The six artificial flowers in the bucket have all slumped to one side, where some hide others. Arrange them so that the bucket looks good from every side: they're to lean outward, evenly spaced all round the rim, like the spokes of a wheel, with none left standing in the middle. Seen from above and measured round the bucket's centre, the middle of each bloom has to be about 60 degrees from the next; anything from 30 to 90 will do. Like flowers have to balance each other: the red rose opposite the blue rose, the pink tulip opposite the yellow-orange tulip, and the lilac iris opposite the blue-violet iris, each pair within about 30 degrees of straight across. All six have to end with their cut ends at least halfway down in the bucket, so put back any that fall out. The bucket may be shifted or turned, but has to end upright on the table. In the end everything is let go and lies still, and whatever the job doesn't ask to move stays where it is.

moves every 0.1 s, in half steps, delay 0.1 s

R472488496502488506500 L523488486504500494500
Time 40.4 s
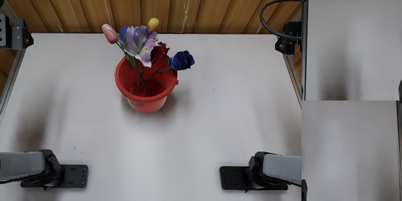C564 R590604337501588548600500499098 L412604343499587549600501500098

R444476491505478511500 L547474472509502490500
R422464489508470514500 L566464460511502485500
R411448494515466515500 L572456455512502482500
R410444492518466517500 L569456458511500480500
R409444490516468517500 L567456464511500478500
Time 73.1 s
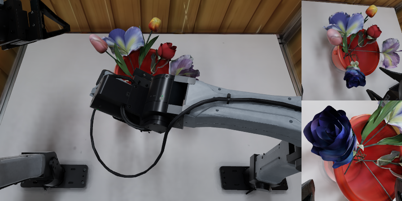C564 R489625319478573565546449573079 L448587333554569548584452475098

R568470509474464511492
R568466507475462513472
R567466505476460516472
R568468502476458516486
R568472498476458516487
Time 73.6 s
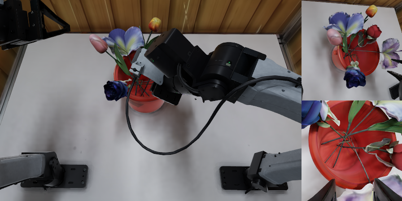C564 R506620325466580550540464584039 L448587333554569548584452475098

R566474497479456517487
R564474497481456521494
R537476489489462520500
R534476488489462526500
R542478491488464529500
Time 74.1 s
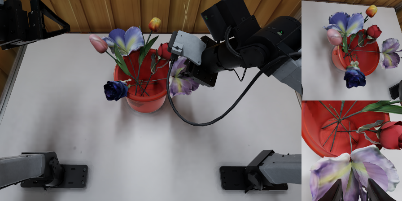C564 R522618330455583534531478593027 L448587333554569548584452475098

R550480496489468531500
R529476492494468528500
R517480489494470528500
R514484492496472528500
R512484497498476527500
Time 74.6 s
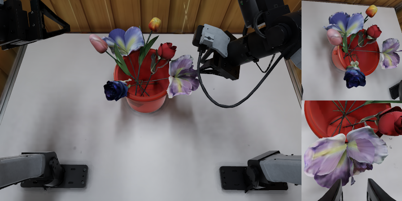C564 R534619332444580522524490596027 L448587333554569548584452475098

R507482495499480524500
R504482494500482522500
R502480495500484522500
R504480498499486520500
R504480500501488519500
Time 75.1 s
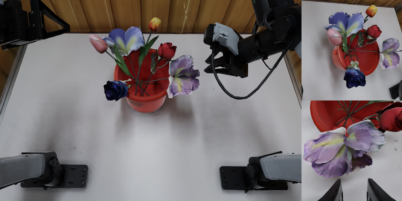C564 R538620333437576515519496598027 L448587333554569548584452475098

R505476502504488520500
R500470500506490519500
R493470499507490517500
R491468499508492514500
R491470499507494512500
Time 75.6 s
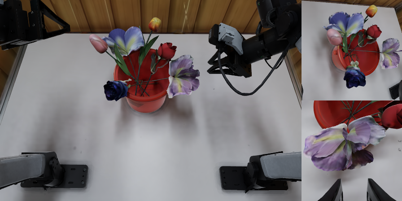C564 R540621334434574512517499599027 L448587333554569548584452475098

R493470499505494513500
R493470499505496513500
R492472501506496510500
R494480500506498508500
R497488499504498505500
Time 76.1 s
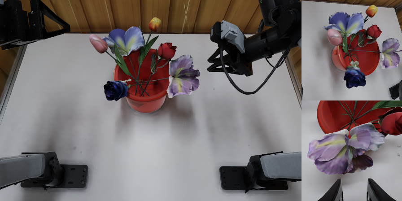C564 R539618333431571512515498599027 L448587333554569548584452475098

R500494500
hold
hold
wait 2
R485510500
R470520500504500498500
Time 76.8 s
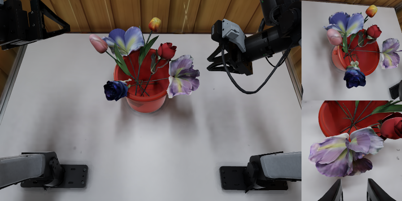C564 R538617334429569512514497599027 L448587333554569548584452475098

R464530496
R475536487492502497500
R483538490490504496500
R484538493491504495500
R484536492491504495500
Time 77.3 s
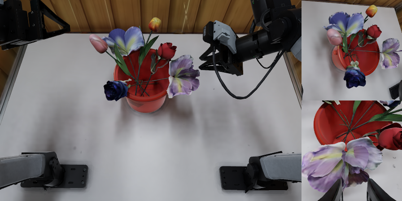C564 R533619335428568515513492599027 L448587333554569548584452475098

R485536491491504495500
R486534493493504494500
R486534493493504494500
R488534492493504494500
R492532490493504494500
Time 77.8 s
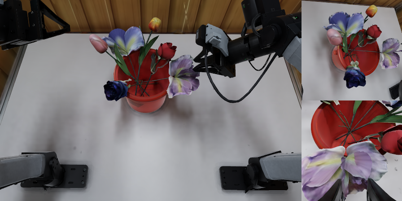C564 R530622336428568515513492599027 L448587333554569548584452475098

R495528489493502494500
R498522490493502494500
R499520492494502496473
R499520492494502496473
R498520490494502496492
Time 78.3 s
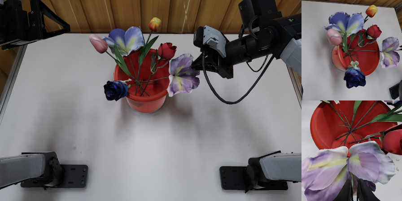C564 R529623336428568515513493599004 L448587333554569548584452475098

R499518492496502495500
R500518496496502495500
R502516499496502495500
R503514501
R503514501
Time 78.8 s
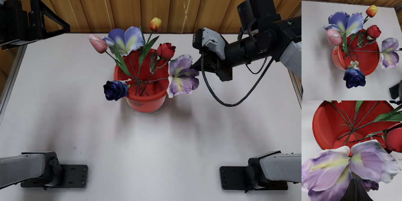C564 R529623334428568514514494599000 L448587333554569548584452475098

R502514499
R500512500
R500512500
R501510502
R503510501
R503510501
R503510501
R501510502497500499514
R501510502497500499512
R501508502497500499508
R498488501
R496482500504498505500
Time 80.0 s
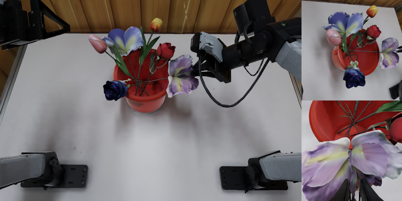C564 R529628335431572513515496599012 L448587333554569548584452475098

R496482500504498505500
R507462497510496502500
R520444492517494499500
R530426488534490494500
R539418488548488491500
R531440487555490486500
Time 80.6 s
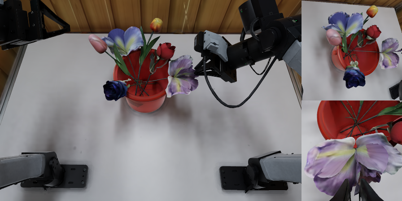C564 R531622332432572514511491599012 L448587333554569548584452475098

R523466486558490483500
R514494486554492480500
R509518479547492476500
R508524484544494475500
R507524486546496475500
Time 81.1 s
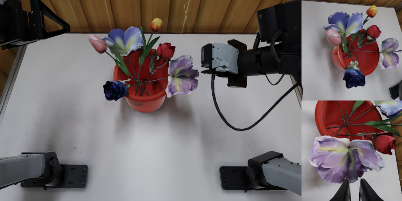C564 R533616327436568535502456590012 L448587333554569548584452475098

R508522488548496474507
R510522487547496472507
R509524490547496472513
R509524490548498474509
R506526489548498474511
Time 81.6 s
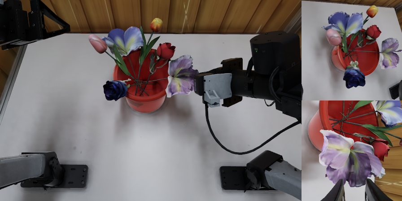C564 R531619322440562550488431571025 L448587333554569548584452475098

R506526489548498474507
R506530489548498474500
R507532491549500473500
R504530494548502474500
R506526500545504477500
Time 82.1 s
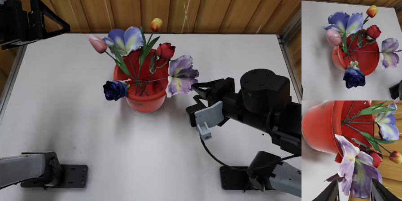C564 R528623315440551562474415545034 L448587333554569548584452475098

R509522507537508480500
R510520509532508483500
R508516510526508485500
R506514508524508486500
R506512508523508488500
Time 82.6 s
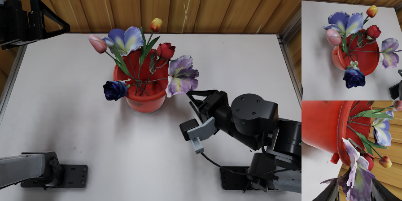C564 R525627314442542570466410526034 L448587333554569548584452475098

R505512507521506489500
R505514507520506490500
R508508508514506492500
R510506509510508494500
R510502509507508495500
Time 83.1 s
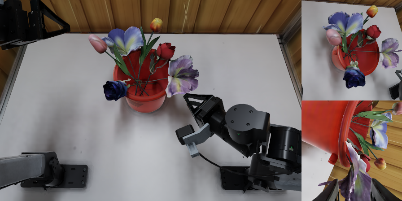C564 R524629313443538573462409517034 L448587333554569548584452475098

R509502507505506496500
R509502507503506497500
R508502508503504497500
R507502506
R506504504
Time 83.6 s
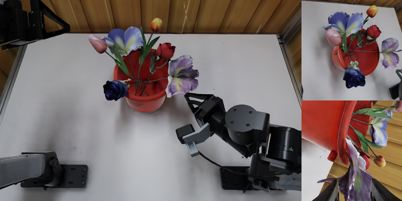C564 R525629314445537575461409516034 L448587333554569548584452475098

R503504503
hold
hold
hold
R491502519500510504500
R481504534501518508500
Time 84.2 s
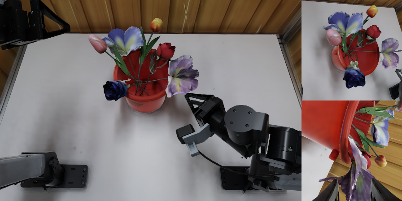C564 R525629314445537575461409516034 L448587333554569548584452475098

R483512537498522505500
R490518534496518502500
R495512530497514503500
R494508526497510503500
R494508522497506503500
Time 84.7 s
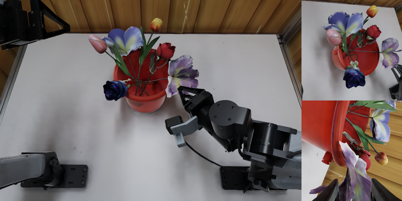C564 R521631320452535580464409518034 L448587333554569548584452475098

R493506520497504503500
R492506516
R488508513
R487508512496500502500
R490506506
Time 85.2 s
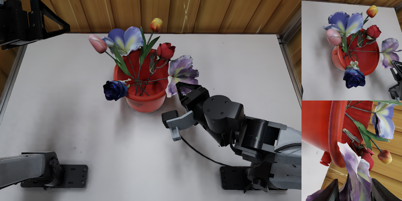C564 R520633324455535582465408519034 L448587333554569548584452475098

R493502503
R494496502498498505466
R494496502498498505466
R496498500497498503488
R502520499494498492500
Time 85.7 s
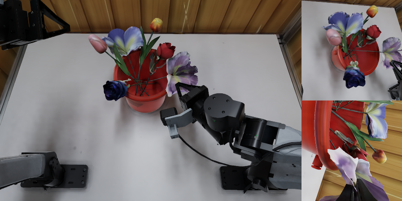C564 R518630325453531582470406518005 L448587333554569548584452475098

R502514499495498493500
R500512500496498495500
R499512498
R499512498
R502512499
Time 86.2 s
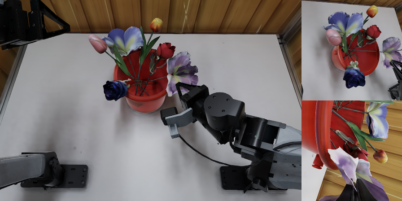C564 R519630325453532582469407519005 L448587333554569548584452475098

R500510500
R499510498
R499510498
R499510498
R499510498
R510494492502498495496
R518478486503496492496
R530454479507494491496
R534436473513492490496
R537416470517490493496
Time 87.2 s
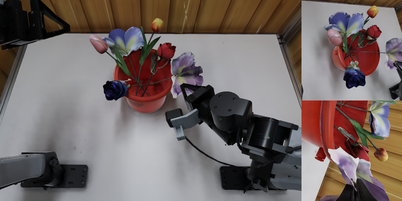C564 R523628323453536581464409520005 L448587333554569548584452476098

R539398469520490496496
R539376464522490500496
R540358462525488503496
R535336453524492512496
R522362469520498518496
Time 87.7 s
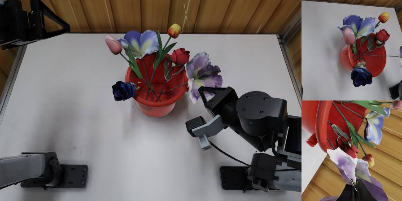C564 R532618315453542578447416513004 L448587333554569548584452476098

R522362465517504521496
R522396480513508521496
R515406494511510528496
R514434507509512527496
R508446503508508525496
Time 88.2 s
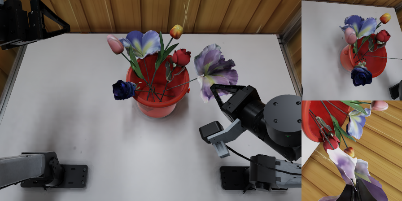C564 R535605309451539578445417507004 L448587333554569548584452476098

R505446502506506526496
R505448502505506524496
R505454502505504522496
R504466500504502516496
R504482498502500510496
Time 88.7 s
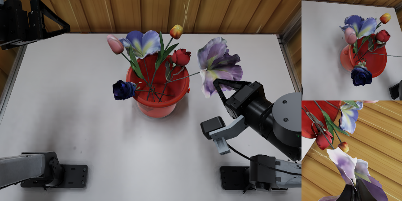C564 R535600309451533581451413506004 L448587333554569548584452476098

R501492497
hold
hold
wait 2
R480522498508498492496
R459544495514496486496
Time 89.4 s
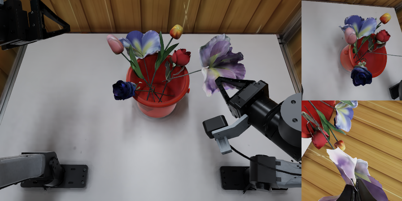C564 R535598309449530581455411505004 L448587333554569548584452476098

R455566495515498474496
R454588498519502462496
R452590498523502460496
R454598498524502460496
R472578501520504464496
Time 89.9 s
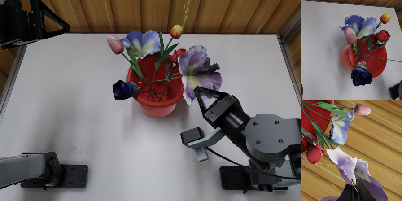C564 R524606307448524582451413495004 L448587333554569548584452476098

R476588499520506459496
R472586496523506460496
R472598494526506457496
R479600496525508455496
R488590496524510458496
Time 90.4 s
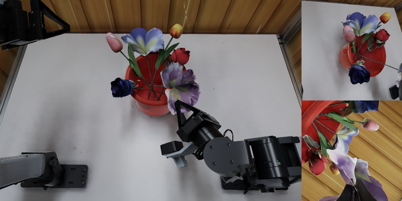C564 R515619305453522585438423486004 L448587333554569548584452476098

R495578498522510463496
R500566500519508468496
R508550503515506472496
R510546502515506474496
R509544501514506477496
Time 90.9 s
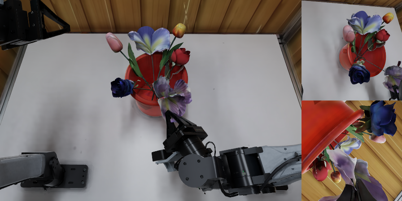C564 R511629304458519589429432481004 L448587333554569548584452476098

R508548499513506475496
R511546500512504476496
R511542500511504478496
R511542500511504478496
R509542501510504476496
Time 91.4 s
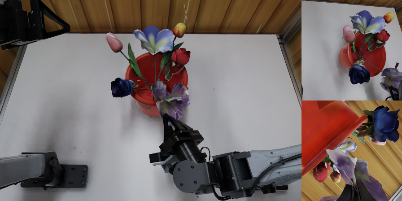C564 R509632303461516590426436479004 L448587333554569548584452476098

R512538502509504479496
R514532503508504482496
R514528503506502482496
R516526502506502482529
R514526503506502482529
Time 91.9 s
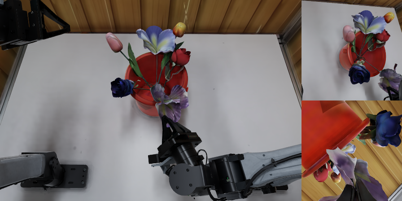C564 R509634303462515591424438479009 L448587333554569548584452476098

R514526503506502482518
R512522502503500486500
R507514501503500492500
R505512502501500493500
R504512500501500493500
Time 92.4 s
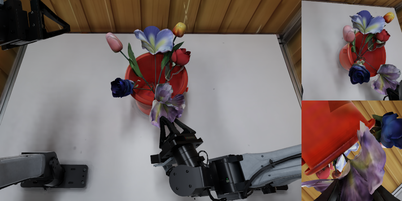C564 R510636303464515592422442478032 L448587333554569548584452476098

R503510501
R501510502
R500510500
R500508500
R500504500
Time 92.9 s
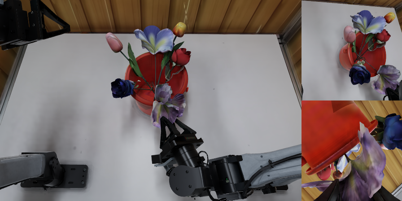C564 R511637303464515592421443478032 L448587333554569548584452476098

hold
hold
hold
R505494476497490503500
R511488454495482509500
R518466443487478525500
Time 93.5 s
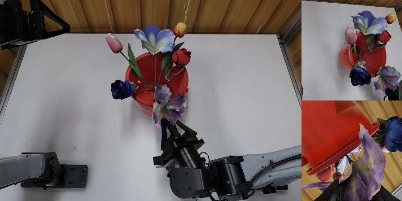C564 R512638301462516591418448475032 L448587333554569548584452476098

R514438440478478546500
R507414460468486565500
R499406481460496571500
R493402503457504570500
R486400512454506571500
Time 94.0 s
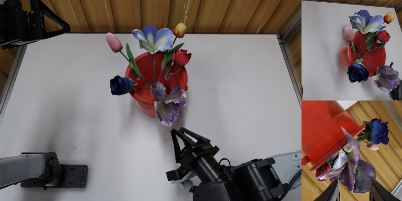C564 R516633293449520584429436472032 L448587333554569548584452476098

R486402523455510568500
R488406529456514566500
R489406531455516564500
R490406532456518566500
R490406534457522568500
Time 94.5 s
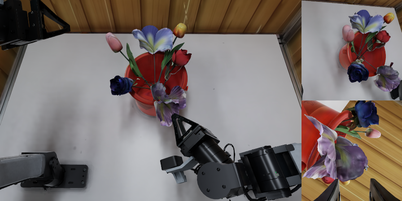C564 R515622299450525583448415495032 L448587333554569548584452476098

R490412534460524566500
R490416534462528565505
R490416534464530565505
R493416535464532565507
R496414536465534566505
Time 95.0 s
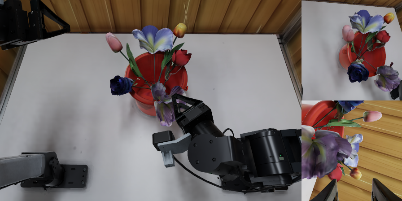C564 R515613306458533585470407521037 L448587333554569548584452476098

R496418536467538568507
R495420535469540567505
R496424536471540566506
R496424538472542568500
R496428538474542567507
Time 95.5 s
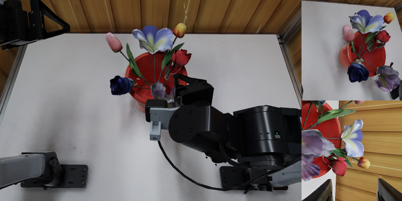C564 R514606313471541586497409542047 L448587333554569548584452476098

R496432538474542567505
R496438538475542566506
R498440538475542566500
R498446538477542566507
R496448538479542565505
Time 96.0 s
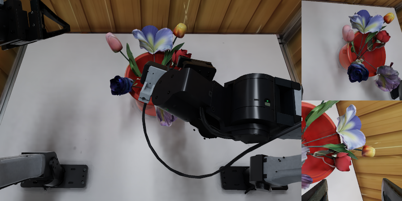C564 R515602320483551585529421553057 L448587333554569548584452476098

R496454538481542564506
R496456536481542564500
R498462538483542563500
R498462538483542563500
R500468537484544561500
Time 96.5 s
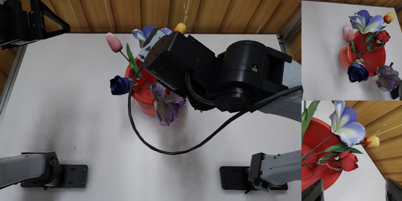C564 R516601328491560580560439553064 L448587333554569548584452476098

R498470538484544561500
R497474540487544562500
R500474541487544562500
R500476543488542559500
R500476543488542559500
